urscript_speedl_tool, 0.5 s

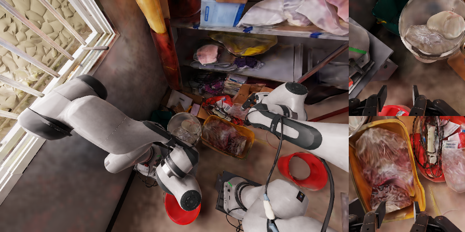R 352 768 237, -8 100 -2, 71 7 70, 49. L -93 757 -23, -21 94 28, 95 12 30, 46. Camera 1346, -16 92 36, 99 17 0

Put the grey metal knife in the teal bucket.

speedl(in_tool([0.000, 0.000, 0.000, 0.00, 0.00, 0.00]), a=5) # right
rq_move(113) # right
speedl(in_tool([0.197, 0.053, -0.118, 0.07, 0.13, -0.21]), a=5) # left
rq_move(124) # left
